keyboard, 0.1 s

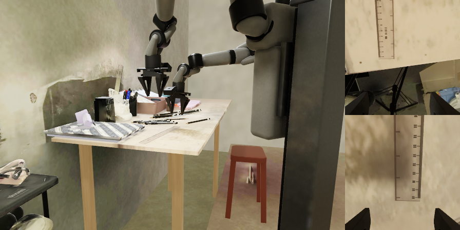R 20 193 1143, -6 99 -13, -90 0 44, 49. L -67 87 918, 1 100 3, 90 0 -44, 47. Camera 268, 0 18 98, 100 0 0

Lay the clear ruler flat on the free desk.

-
